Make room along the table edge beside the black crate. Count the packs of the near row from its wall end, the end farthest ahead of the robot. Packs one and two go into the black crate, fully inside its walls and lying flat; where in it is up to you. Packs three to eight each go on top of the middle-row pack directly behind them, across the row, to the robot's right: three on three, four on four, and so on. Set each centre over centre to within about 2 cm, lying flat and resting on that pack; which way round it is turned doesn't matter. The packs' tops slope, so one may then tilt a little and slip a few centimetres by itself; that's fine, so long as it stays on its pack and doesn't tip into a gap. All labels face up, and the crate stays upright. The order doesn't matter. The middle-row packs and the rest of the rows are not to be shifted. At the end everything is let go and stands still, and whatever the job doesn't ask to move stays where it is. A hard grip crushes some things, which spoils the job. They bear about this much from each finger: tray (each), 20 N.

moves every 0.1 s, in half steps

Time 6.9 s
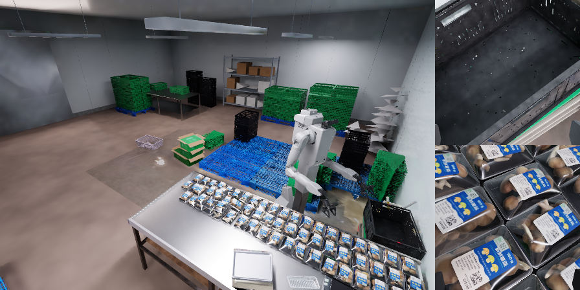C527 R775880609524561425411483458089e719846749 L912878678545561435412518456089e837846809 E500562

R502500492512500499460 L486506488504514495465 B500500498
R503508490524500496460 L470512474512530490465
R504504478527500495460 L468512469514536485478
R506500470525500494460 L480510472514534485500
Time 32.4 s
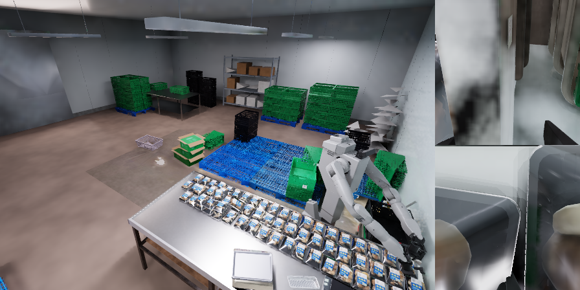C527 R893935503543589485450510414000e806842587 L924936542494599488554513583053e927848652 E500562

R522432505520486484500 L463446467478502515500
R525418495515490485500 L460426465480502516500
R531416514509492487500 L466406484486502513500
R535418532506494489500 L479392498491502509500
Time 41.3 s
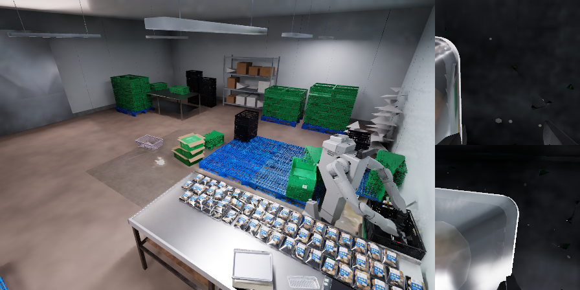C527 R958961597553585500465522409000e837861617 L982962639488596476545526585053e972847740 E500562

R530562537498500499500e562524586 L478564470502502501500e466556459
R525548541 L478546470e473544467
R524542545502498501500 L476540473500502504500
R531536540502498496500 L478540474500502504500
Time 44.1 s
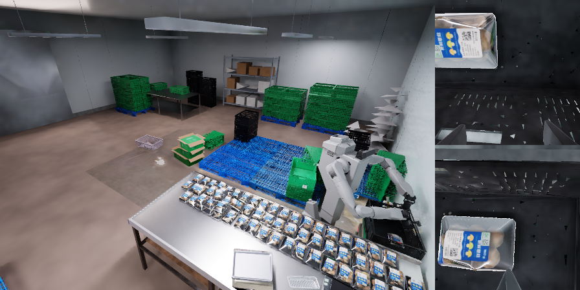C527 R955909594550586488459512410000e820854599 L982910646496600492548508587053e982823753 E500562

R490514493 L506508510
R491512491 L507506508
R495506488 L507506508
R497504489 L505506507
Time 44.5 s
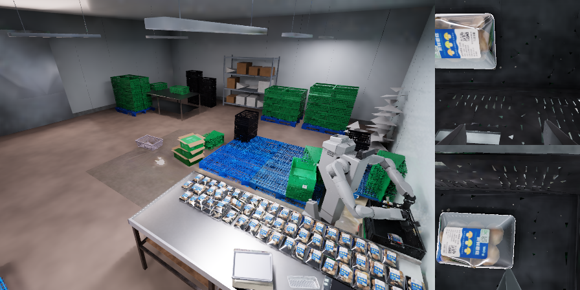C527 R954911594549586488459511410000e820854599 L982910646497600493548508587053e982823753 E500562

R498504492 L503506506
R498504495 L501504503
R497504496
R499502497
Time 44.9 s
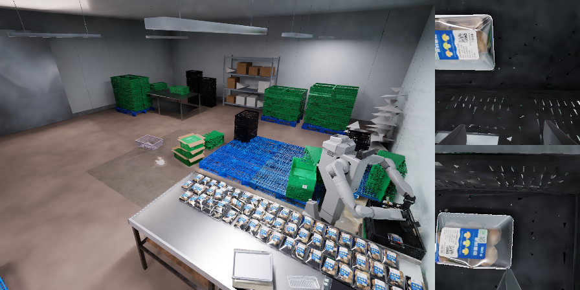C527 R954911594549586488458511410000e819854599 L982911647497600494548507587053e982823753 E500562

hold
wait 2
R481502485 L481502481
R461502467500502500500 L462500461
R445502450499504502500 L443500442
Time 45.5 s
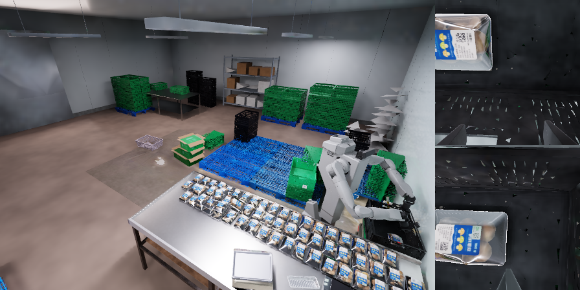C527 R951911592549586488458511410000e817854598 L981912646498600496547505588053e982825752 E500562

R441504445e451468460 L436498433498504504500
R450500454499504502500e459462457 L441496441
R455490453 L443498442
R458480443497504501500 L443498442499504502500
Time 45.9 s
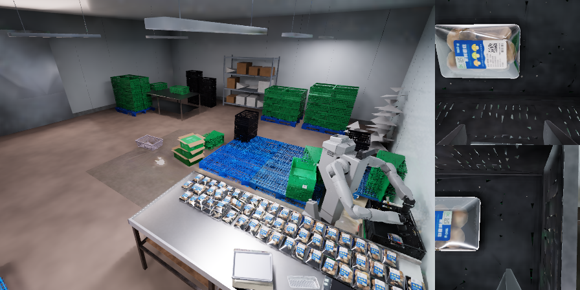C527 R939913581546588486456509411000e807848591 L969911634497600496548505587053e980832742 E500562

R451490448 L439498437
R468498471e475470475 L459498457
R464500469499502502500e473466474 L461496458
R458498464 L457498454502500501500
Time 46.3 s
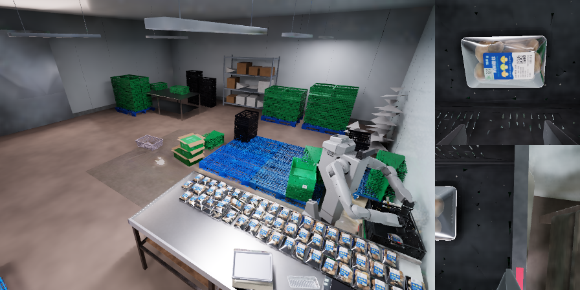C527 R929914574543589485455507411000e800843587 L960911626496600496549505587053e978838733 E500562

R457484449498504499500 L448496440e478542440
R472490467 L454496450
R465500465e473474483 L451498455498504504500
R458500464499502502500e468470480 L454500455
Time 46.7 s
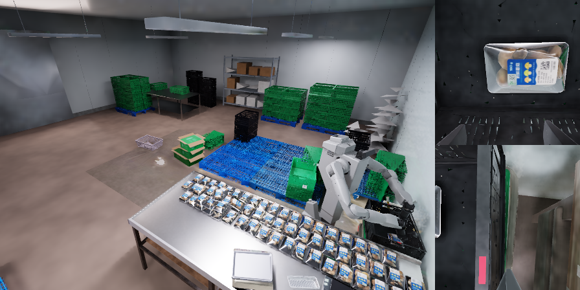C527 R923913568543589484453506412000e794840584 L952910617495600497550505587053e975844724 E500562

R451494453 L448500445
R471486461 L459496455
R466492461498504499500 L456494456499504502500
R459498462 L453498452
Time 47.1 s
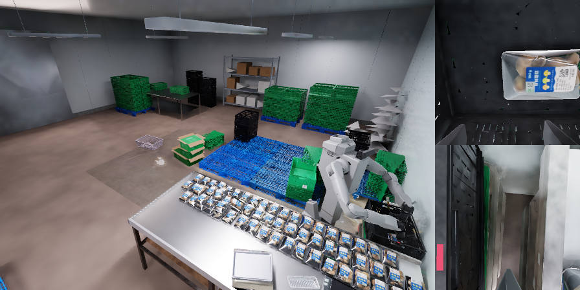C527 R915911559542589482451505413000e788836582 L944911610495600498550504586053e972848716 E500562

R450496457499502502500 L448496440
R469496474 L457494454
R463502468 L455494457499504502500e490500451
R459498462499502502500 L453498452e488498443
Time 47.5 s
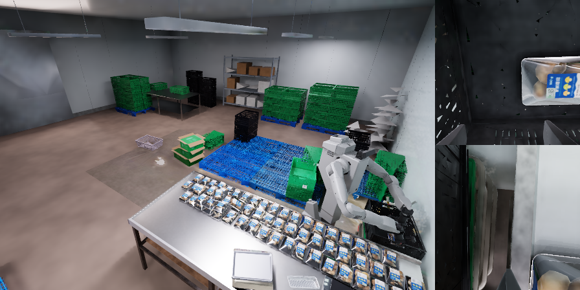C527 R907911553541589482451505413000e782834581 L935911602495600499551504586053e968850706 E500562

R451496453 L452492438
R467498468 L462486452
R463498464499504502500 L456492456498504504500
R457500461 L453496452
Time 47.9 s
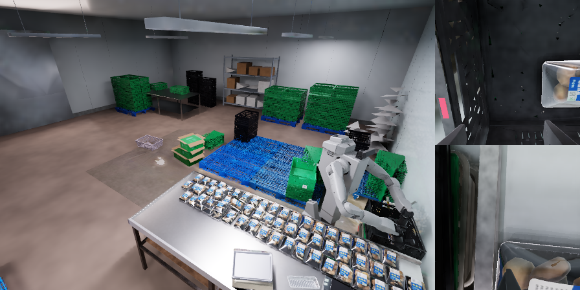C527 R900911546540590481450504414000e777831581 L928910593494600498551505586053e965851697 E500562

R448500453499502502500 L448500445e475496432
R467498468 L457494458e487488448
R461498463 L457486454499504502500
R457498461499502502500 L457486445
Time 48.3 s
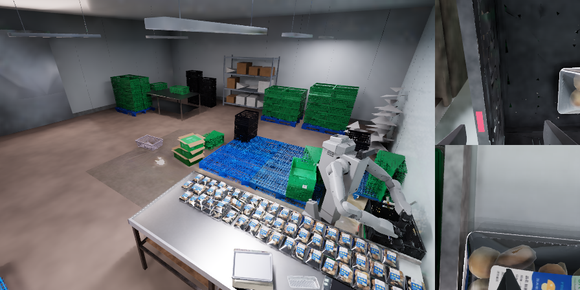C527 R892911540539590480449503414000e772829580 L920910586493600500552504585053e961850687 E500562

R448498453498504504500 L448494440
R466496466 L456496460
R463498464 L451496460499504502500e480488453
R458500464501502503500 L455498453e476482444
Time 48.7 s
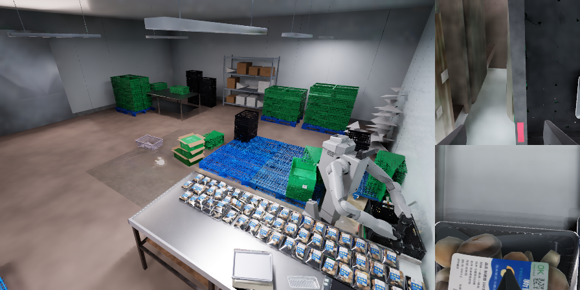C527 R884910533537591479448502415000e768827580 L911911578493600501553503585053e955850678 E500562

R448500453 L452490438500502500500
R466496466 L462484452
R465506463 L453500456
R463518464 L450516454
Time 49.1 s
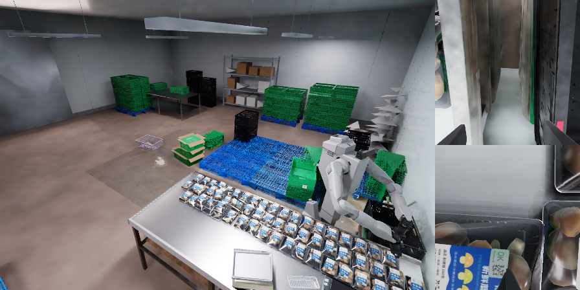C527 R876911525535591479447501415000e765825580 L904909569493600501553503585053e949848669 E500562

R457524461 L453524452e455494448
R475514475 L463512468e474490463
R487524486503502499500e501520507 L478514477
R498534495e507528508 L489520478
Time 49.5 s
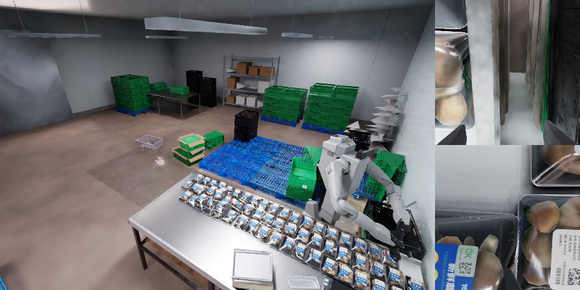C527 R872913519536591478446501416000e764825581 L897914564493600501554503584053e943848663 E500562

R498540495 L494534485
R497548510504498500500 L496532491
R505532512 L494526494
R508518502 L489520494
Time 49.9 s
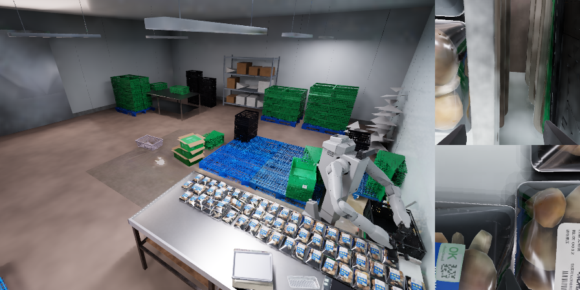C527 R869921520535592481446503416000e765828582 L899919562493600501553503585053e941849662 E500562

R505516498 L490516493
R505514498501498498500 L491516495
R506516501 L495518497
R506516501e505520507 L495518497
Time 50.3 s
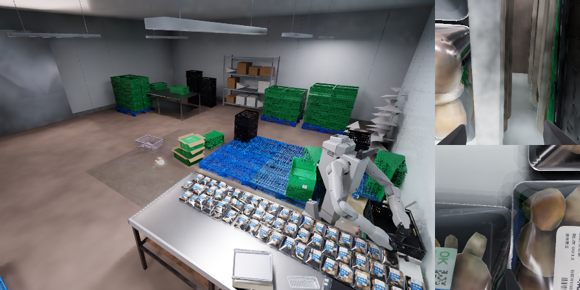C527 R869923519535592481447503415000e766829582 L898921561493600501553503585053e939849661 E500562

R506516501502498496500e505522507 L494518494
R506512506 L493510496
R500516509 L495506497
R502508505 L496502498
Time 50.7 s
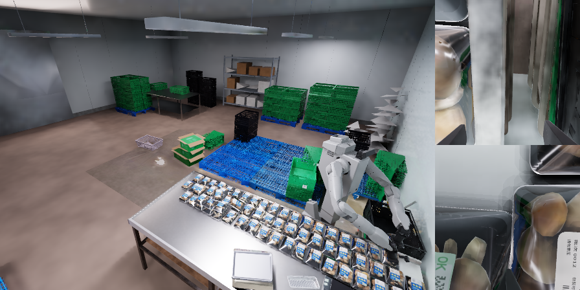C527 R870924519537591482448504415000e766831582 L898923561493600501553503585053e938850661 E500562

R505502503 L496502498
R504502500 L496502498
R506502501 L496502498
R504502500 L496502498
hold
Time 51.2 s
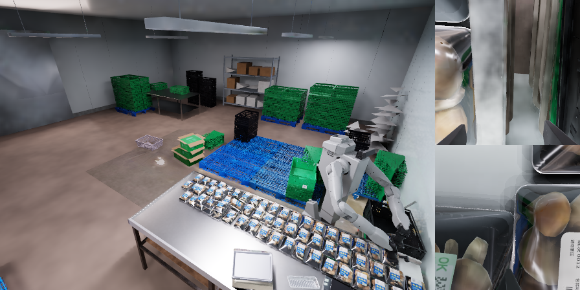C527 R870924519537591482448505415000e767831582 L898923561493600501553503585053e938850661 E500562

hold
hold
hold
R487508507 L494508503501502503500
R474512511 L487514507
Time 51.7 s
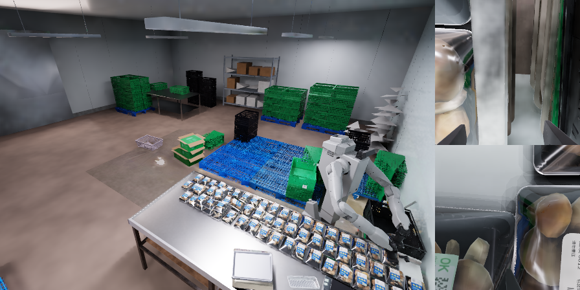C527 R871924519537591482448505415000e767831582 L897923561492600500554504584053e938850661 E500562

R481520510 L487518507
R483530502 L493518505
R491542500 L498522499
R496546503503500499500 L500526496
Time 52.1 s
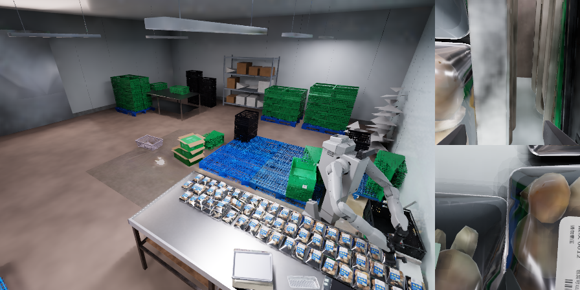C527 R868929520538591482448505415000e765833584 L896927561491600501554504584053e937851661 E500562

R497538501 L496520491
R496534500e510526510 L489512487
R492528498e504524509 L498512504
R487530502 L509516521
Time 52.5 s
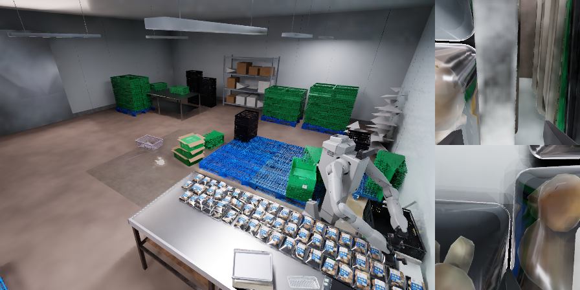C527 R869932519540590483448506415000e767836584 L894929560492600501555504584053e934852660 E500562

R488524505 L512528520
R491518504 L513542514
R493516505 L508534507
R494516506 L507524504498498499500
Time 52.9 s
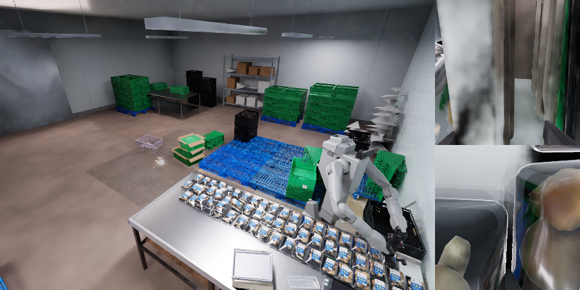C527 R868933518539590483448506415000e768836585 L896934562491600500554505584053e935853662 E500562

R499514511502498501500 L496514498494498503500
R504514518 L495506493493498505500
R512512529504498500500 L491502484492498507500
R519512540505498498500 L486498476492498507500
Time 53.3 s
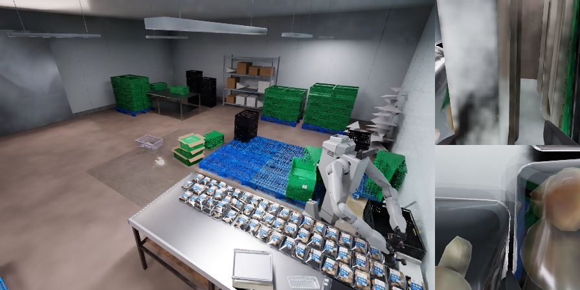C527 R868934519539590482448505415000e768837585 L896935561490599497554508584053e936854663 E500562

R519502536509496496500 L490496476489498508500
R520490534515494492500 L487494474485500510500
R519470528523490487500 L484482471482498513500
R519450519526486482500 L477468467478498515500
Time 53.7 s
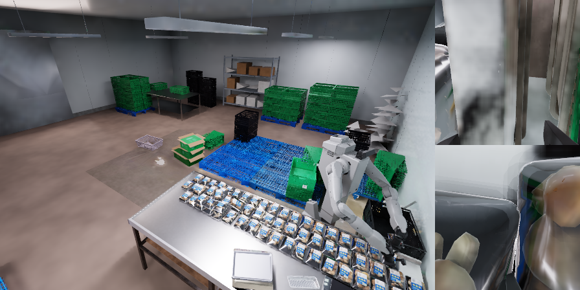C527 R867932520541591488450511414000e766835584 L897936559486599491553515583053e937855664 E500562

R517436514525486484500 L471444466478498515500
R515430510519490485500 L469420465479498514500
R523424521513494489500 L476394478485498510500
R527424538509494491500 L484380491491500509500
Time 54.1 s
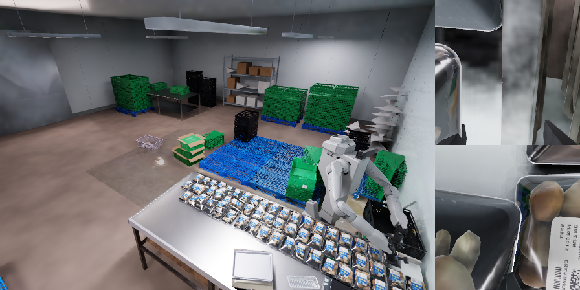C527 R865921517545589496454519413000e763829582 L894926558482597483551524582053e941854667 E500562

R531450540508494493500 L492416493493500505500
R526482537508496493500 L494458485493500505500
R521504537509496496500 L490486485494498506500
R520506538509496496500 L484490487494500506500
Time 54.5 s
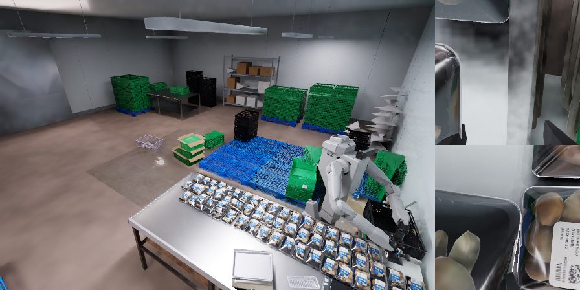C527 R867914518545589495454518413000e761827582 L895917558481597483551525582053e945852668 E500562

R522502535510496494500 L483486486494500506500
R523498533510494494500 L485486485494500506500
R523500533510494494500 L485486485494500506500
R526498532510496494500 L485486485494500506500
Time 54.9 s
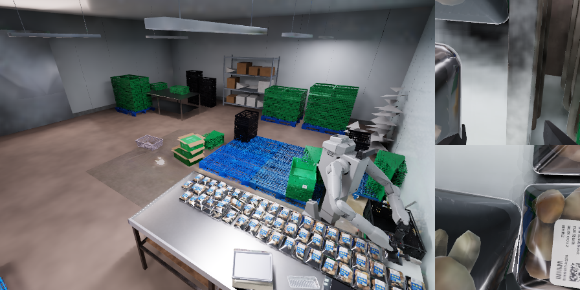C527 R866914518545589495454518413000e761827582 L895917558481597483551525582053e945852668 E500562

R526498532508496493500 L485484485495500504500
R526498532508496493500 L485484485495500504500
R542498557514492492500 L492486498492498507500
R557498583518490492500 L499486511488498509500
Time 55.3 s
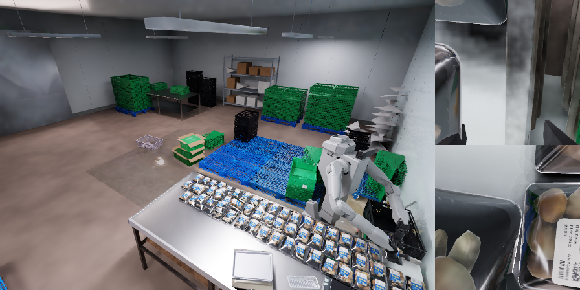C527 R866914519545589495454518413000e761827582 L895917559481597483551525582053e945852668 E500562

R558498582518490492500 L501488510489498508500
R568498594516490491500 L513490523492496507500
R574496602515492492500 L515484535493496505500
R573496605516492495500 L514482537493498508500
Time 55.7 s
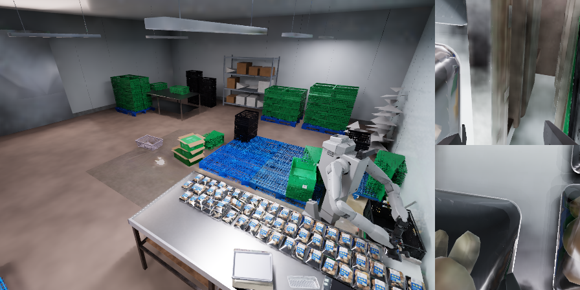C527 R872914528544590498455520413000e762828582 L900917568480596481550527582053e953853678 E500562

R574498611516490495500 L522486539494498506500
R578496613517490493500e523506495 L522484544493498508500
R579496618517490493500e526504494 L523482549492498507500
R565492594515490492500 L512484525492498507500
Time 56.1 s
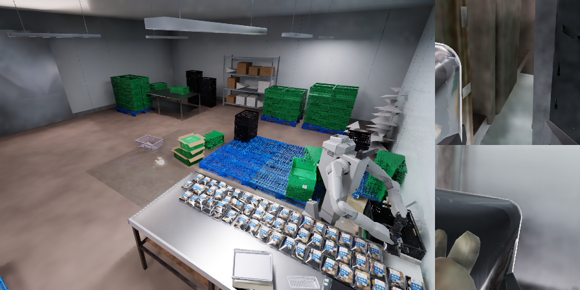C527 R880916540541591501456521413000e765829582 L908918580480596481549526583053e960852689 E500562

R566488593513490493500 L513484523493496505500
R566488600515492494500 L511480531492498507500
R575492614516492495500 L518480546493498508500
R562496600517490493500e529502493 L513488526494498506500
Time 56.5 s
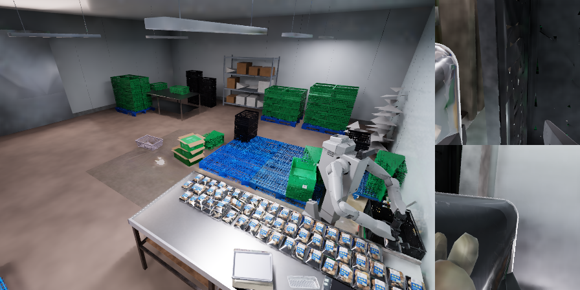C527 R887915548540591501456520412000e768831582 L913918590480596481548526584053e966850699 E500562

R561498601517490493500e532500492 L516488525493498505500
R562490604516492495500 L513482530492498507500
R578482613515492494500 L522480544492498507500
R564488601517490493500 L516486525493498505500e515498544
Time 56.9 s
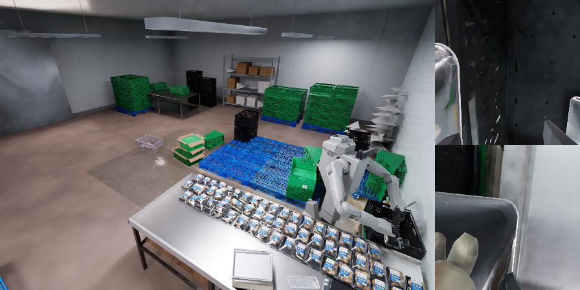C527 R894915557539592502457520412000e773831581 L919917599480596481547526584053e970848709 E500562

R559494605519490494500 L515488526493496505500e512498545
R560494608518492496500 L511486533492498507500
R566496622517490498500e545510497 L520484547493498508500
R556494603516490495500e537502495 L518486526494498506500
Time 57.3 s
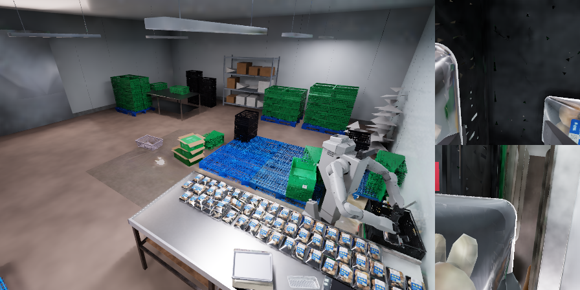C527 R900916567537593504457521412000e778833581 L925918610480596482546526585053e974846720 E500562

R557488601516490495500 L518484521493498505500
R561484601516494495500 L516480525490498506500
R567488619516492495500 L523482542490498506500
R554492607516490495500 L515488526493498505500
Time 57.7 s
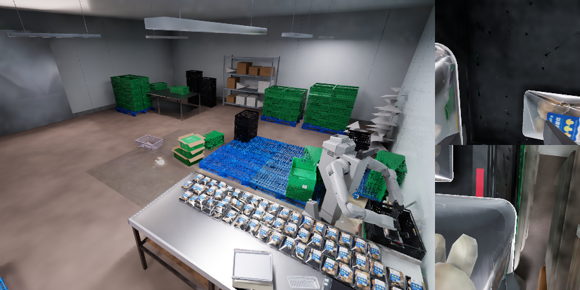C527 R907915576535593505458521412000e784834581 L931917619480596481545527585053e977841729 E500562

R552492606518490496500 L515488526493498505500
R554492609518492496500 L513482530492498507500
R564492621518492496500 L522482544492498507500
R549494606518492496500e544508503 L517486523493496505500
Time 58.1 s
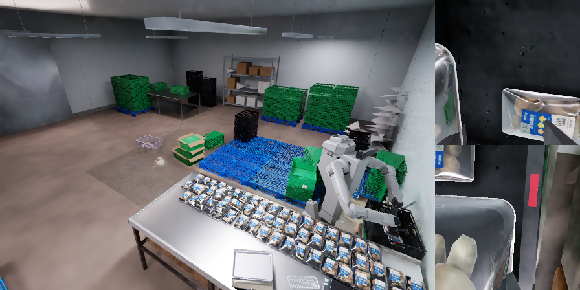C527 R914915586534594507458521412000e791836582 L937918630480596481544526586053e979836739 E500562

R547492605518492496500e546506504 L515486522493496505500
R552488606517492498500 L515482526492498507500
R561486618517490498500 L524482540492498507500
R550488605516490495500 L517484523494498503500
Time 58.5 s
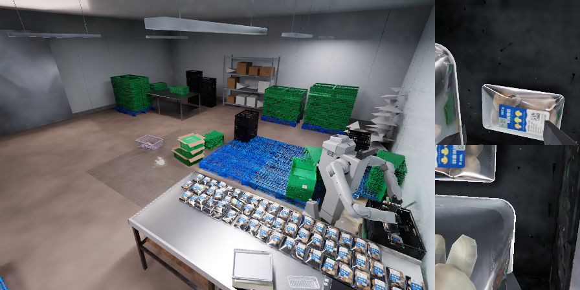C527 R920915594532594508459521412000e797837583 L942917638479596481543527586053e981830747 E500562

R546494604517492498500 L514488524493498505500
R547498610516494500500 L513490527490498506500
R558500623519492499500 L523494542493498505500e500468555
R545496606518492496500 L514494524494498503500e499482536
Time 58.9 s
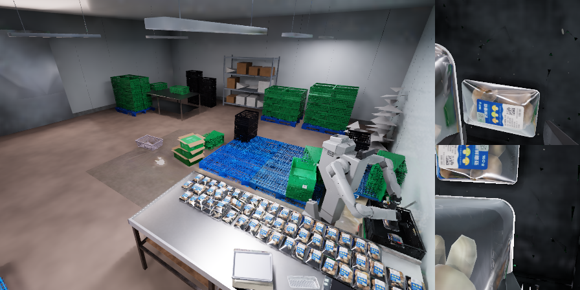C527 R928916605530595509460521411000e806840586 L949918649480596481542526587053e981824756 E500562

R537516595518492496500 L506514515493498505500
R535536592517494498500 L500532509490498506500
R538550598517494498500e543552542 L508542515492498507500
R530560591517492498500e533554543 L502552508493498505500
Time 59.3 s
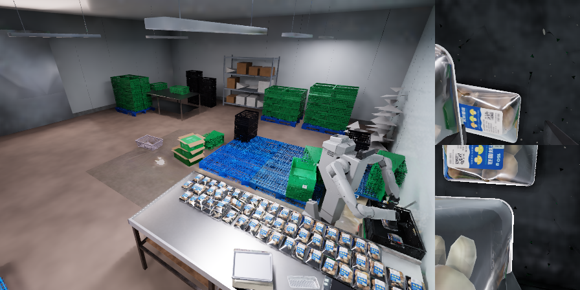C527 R932924612529595510460522411000e812845590 L953927656480596481541526588053e980823760 E500562

R520566577518494496500 L496558491493498505500
R513570560515496497500 L483564477492500507500
R511542551513496498500 L478536470492500507500
R513540551513496498500 L480536471491500504500
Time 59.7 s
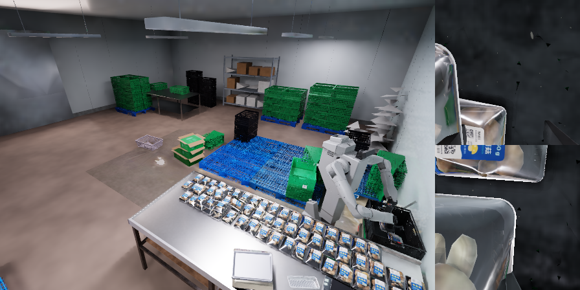C527 R932937614528595512461523411000e815851595 L953939658479596481540526588053e979828759 E500562

R516548550514496496500 L485546469491500504500
R516564550514496496500e516548543 L483564468493500505500
R509546555514496496500e507544538 L476542473493500508500
R505550557513498498500 L476540473492500507500
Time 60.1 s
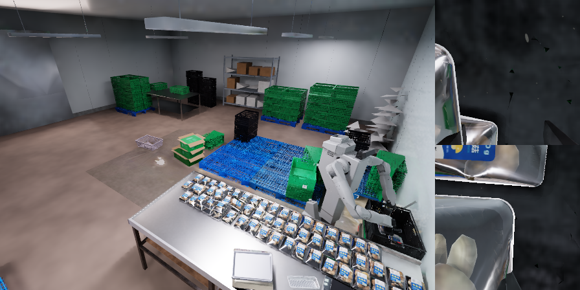C527 R932948614529595512461523411000e817857600 L953950658479596481541526588053e977835756 E500562

R511556551514496496500 L482546470491500504500
R518564546512496495500 L486562467492498502500
R514540549511496497500e516534538 L478538470493498505500e481544485
R514542549507498499500e515540547 L480540471495498504500e480546482
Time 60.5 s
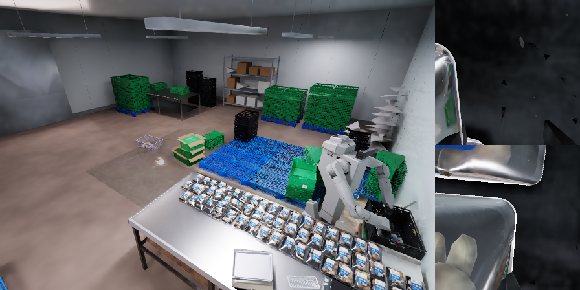C527 R933959614529595511461522411000e819861605 L954961658480596481541526588053e974841753 E500562

R515556552506500501500 L482550474498500504500
R513556552504498500500 L480550473499500502500
R514550553503498499500 L479544472499500502500
R518544546503500499500e524532552 L480542469499500502500
